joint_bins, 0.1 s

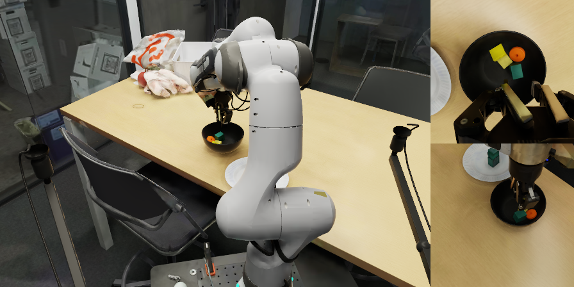R joints -4 24 5 -102 -4 132 77, 675 16 101, 9 0 -100, 95 29 9, 43. Camera -515 197 842, 81 -11 -57, -13 -99 -1

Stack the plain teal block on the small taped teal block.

128 129 128 128 129 129 128 127
